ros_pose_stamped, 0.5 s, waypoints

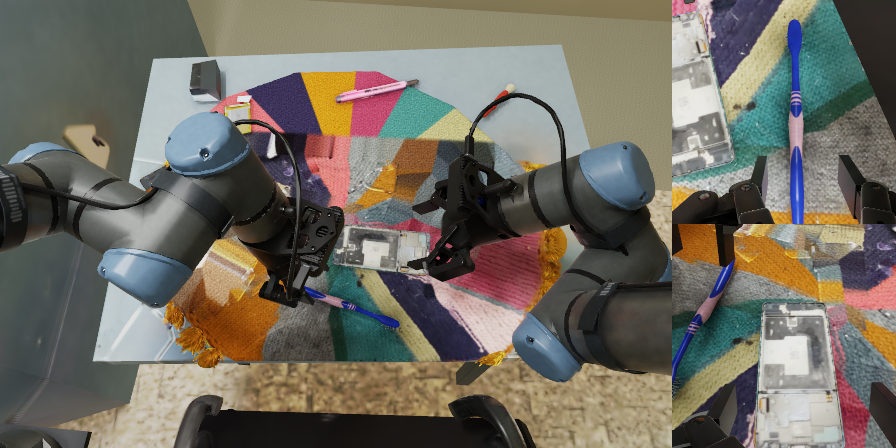R 390 -50 60, 4 69 -73, 100 -5 1, 87. L 306 93 66, -11 -29 -95, -95 30 2, 50. Camera 61 3 765, 44 8 -90, 9 -99 -5
right_pose: {position: {x: 0.3899, y: -0.0501, z: 0.0600}, orientation: {x: -0.674, y: -0.640, z: -0.270, w: 0.253}}
right_gripper: {position: 0.0873}
left_pose: {position: {x: 0.3058, y: 0.0932, z: 0.0662}, orientation: {x: 0.587, y: -0.794, z: 0.085, w: 0.134}}
left_gripper: {position: 0.0497}

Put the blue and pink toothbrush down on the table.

right_pose: {position: {x: 0.3889, y: -0.0730, z: 0.0958}, orientation: {x: -0.675, y: -0.638, z: -0.267, w: 0.255}}
right_gripper: {position: 0.0876}
left_pose: {position: {x: 0.3107, y: 0.1029, z: 0.1080}, orientation: {x: 0.591, y: -0.791, z: 0.089, w: 0.129}}
left_gripper: {position: 0.0500}
